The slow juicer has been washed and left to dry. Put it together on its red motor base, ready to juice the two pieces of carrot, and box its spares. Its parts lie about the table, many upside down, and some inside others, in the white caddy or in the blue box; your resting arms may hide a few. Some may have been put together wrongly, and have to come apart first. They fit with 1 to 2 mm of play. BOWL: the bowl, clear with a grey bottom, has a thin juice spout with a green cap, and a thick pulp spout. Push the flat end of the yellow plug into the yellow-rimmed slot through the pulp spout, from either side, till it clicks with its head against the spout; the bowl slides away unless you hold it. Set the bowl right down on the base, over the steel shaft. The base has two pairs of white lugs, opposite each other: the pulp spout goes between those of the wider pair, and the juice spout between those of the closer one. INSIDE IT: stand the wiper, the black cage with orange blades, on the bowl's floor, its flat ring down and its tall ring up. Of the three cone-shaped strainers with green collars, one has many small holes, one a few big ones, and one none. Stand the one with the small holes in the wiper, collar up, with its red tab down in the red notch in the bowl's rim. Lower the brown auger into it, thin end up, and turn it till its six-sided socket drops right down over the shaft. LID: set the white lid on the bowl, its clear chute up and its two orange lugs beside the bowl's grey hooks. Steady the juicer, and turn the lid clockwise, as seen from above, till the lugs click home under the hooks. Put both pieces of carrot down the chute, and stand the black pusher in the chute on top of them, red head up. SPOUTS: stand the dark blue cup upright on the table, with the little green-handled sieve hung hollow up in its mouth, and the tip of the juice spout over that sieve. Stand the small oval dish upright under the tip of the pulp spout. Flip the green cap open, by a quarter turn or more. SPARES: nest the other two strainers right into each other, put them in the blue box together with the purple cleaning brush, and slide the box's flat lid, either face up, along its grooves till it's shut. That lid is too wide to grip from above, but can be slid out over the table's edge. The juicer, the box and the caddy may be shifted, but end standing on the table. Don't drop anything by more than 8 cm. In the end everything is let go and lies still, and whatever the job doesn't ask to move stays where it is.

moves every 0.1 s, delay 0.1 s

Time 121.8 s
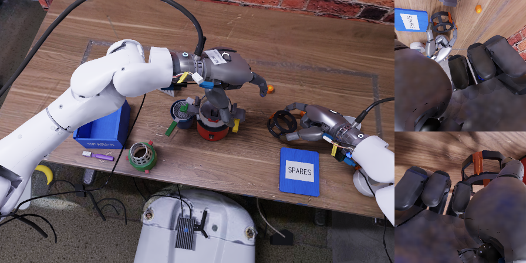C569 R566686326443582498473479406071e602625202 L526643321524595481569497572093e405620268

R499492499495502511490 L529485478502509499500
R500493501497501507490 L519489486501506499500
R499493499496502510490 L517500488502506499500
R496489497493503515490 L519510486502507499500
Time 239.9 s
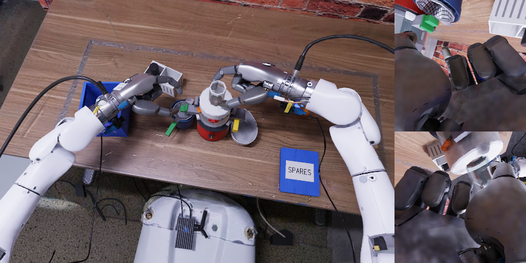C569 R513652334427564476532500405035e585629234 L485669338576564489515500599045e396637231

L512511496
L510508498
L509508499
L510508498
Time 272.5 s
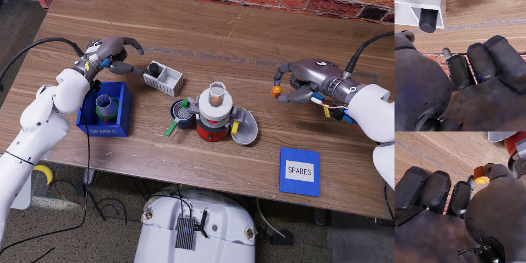C569 R550654338466594503491499400019e603621216 L456674374551586511476502597052e394630244

R478482498501495501490 L502503504
R474480496500494501490 L502499502
R468476496500493500490 L500500501
R478482498501495500490
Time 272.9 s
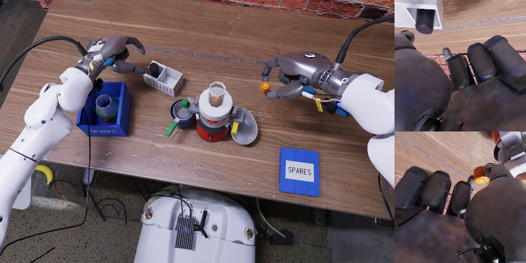C569 R541647337466594500498499400019e602621220 L457675376549587512476500597052e395630246

R478483498501494500490
R473482496500493500490
R466477496501492501490
R477483497501495501490
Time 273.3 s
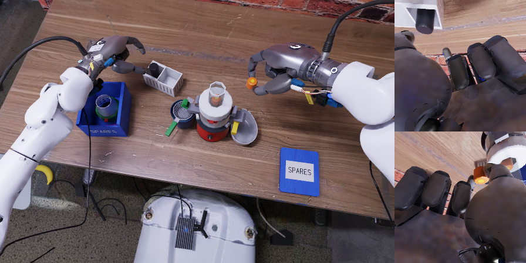C569 R531640336466594497506499400019e600620225 L457675376549587511476500597052e395630246

R478487497500495500490
R476488496500493500490
R475487496501493500490
R481490497500495500490
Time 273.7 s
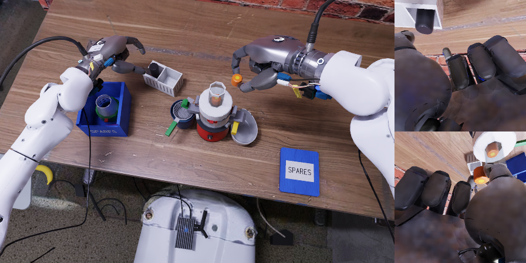C569 R522635335466594495514500401019e598620231 L457675376549587512476500597052e395630246

R484492498500495500490
R489494499500497500490
R491499499500497500490
R492502498500496500490
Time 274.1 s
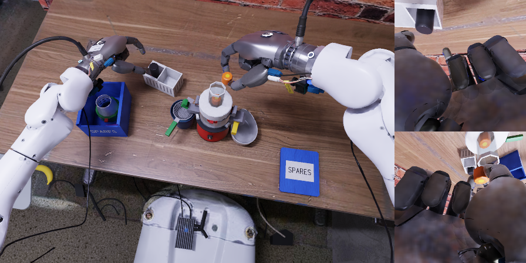C569 R517632334466594493520500402019e596619234 L457675376549587512476500597052e395630246

R492503498500496500490
R492502499500496500490
R492502499500496501490
R492502499500496501490
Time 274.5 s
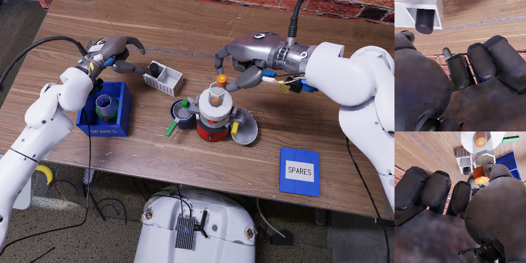C569 R514634334467594491525500403019e595619236 L457675376549587512476500597052e395630246

R494501499
R497499499
R499499500
hold
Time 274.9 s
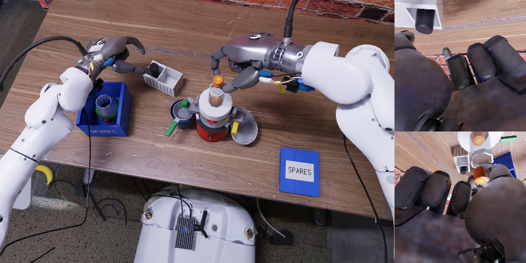C569 R512634333467594490528500404019e594619236 L457675376549587512476500597052e395630246

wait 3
R499503499
R500507498501500499490
R501510497
R501508497
R501507499
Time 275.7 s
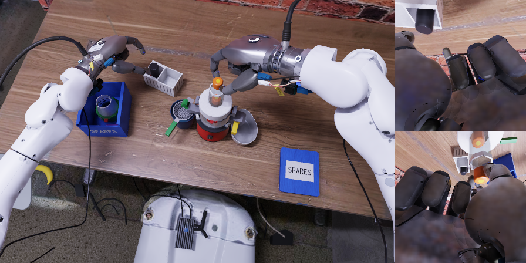C569 R512636333467594491528501404019e594620236 L457675376549587512476500597052e395630246

R501508500
R501510500
R501508500
R502505499
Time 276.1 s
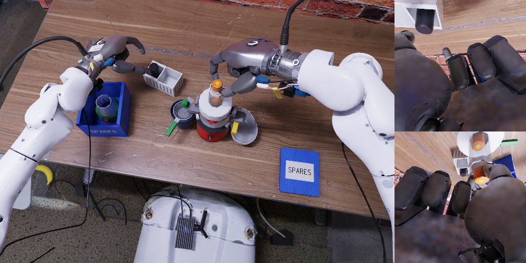C569 R512639333467594491528501404019e594620235 L457675376549587512476500597052e395630246

R502502500
R501502500
hold
R501501500500500499530
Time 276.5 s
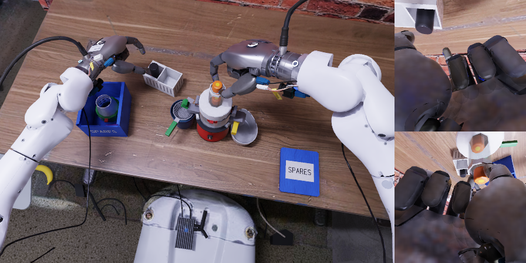C569 R512639333467594491528501404019e594620235 L457675376549587512476500597052e395630246

R501501500500500499530
R501500500500500500520
hold
hold
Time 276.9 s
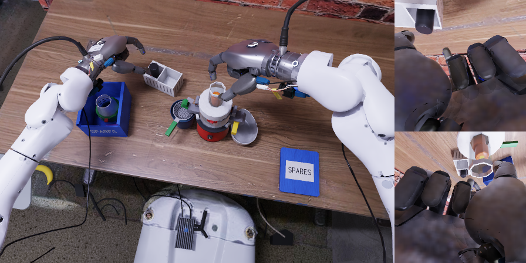C569 R512639333468594491528501404043e594620235 L457675376549587512476500597052e395630246

hold
hold
R504488501
R508477502
R511468505
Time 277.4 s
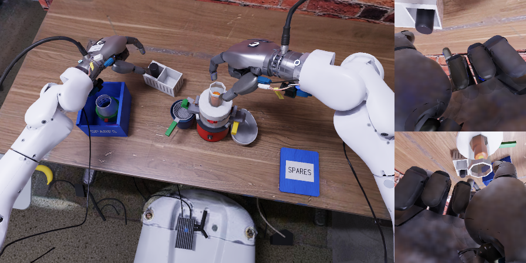C569 R513637332467594490528500404043e595619235 L457675376549587512476500597052e395630246

R511467505
R507479504
R503492503
hold
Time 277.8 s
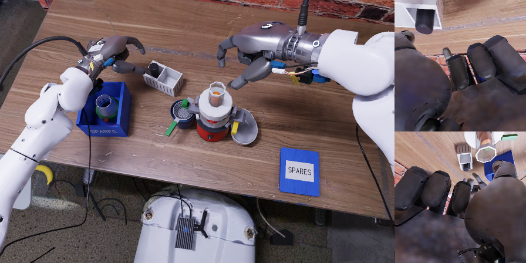C569 R516628334467594492528501404043e596616238 L457675376549587512476500597052e395630246

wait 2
L505508501
L509515502
L510514500
L509511500
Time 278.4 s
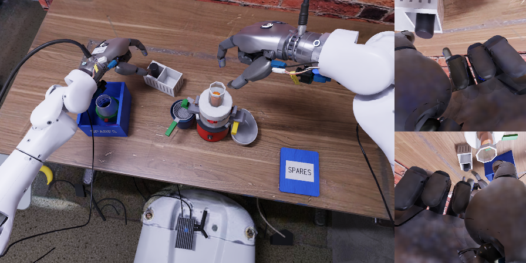C569 R516628334467594492528501404043e596616238 L458679376548587512476500597052e397631247

L507509502
L507510501
L506508501
L505506500
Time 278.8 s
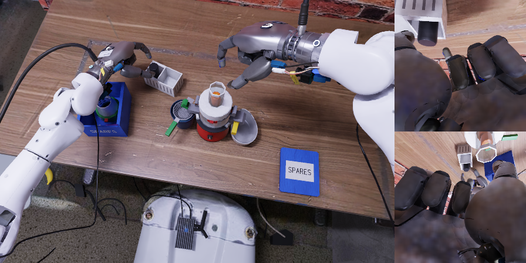C569 R516628334467594491528501404043e596616238 L461683377548587512476500597052e399632248

L505506500
L505506501
L505506501
L504504500
